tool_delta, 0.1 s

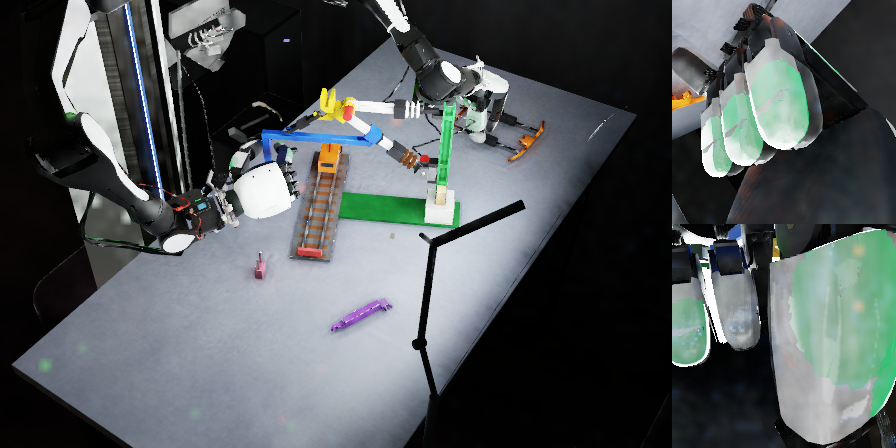R -125 908 1133, 9 -43 90, -99 5 13, 19, tips 34 95 72, 35 51 76, 22 75 8, 38 73 -4, 53 71 -16. L 314 1023 1323, 41 86 -30, 59 0 81, 26, tips 27 -99 79, 26 -47 80, 19 -74 16, 36 -73 4, 52 -73 -7. Camera 1044, 0 70 71, 100 0 0

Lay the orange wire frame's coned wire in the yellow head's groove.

R500500500500500500505t500500500i500500500 L504498508500500501506t500500500i500500500
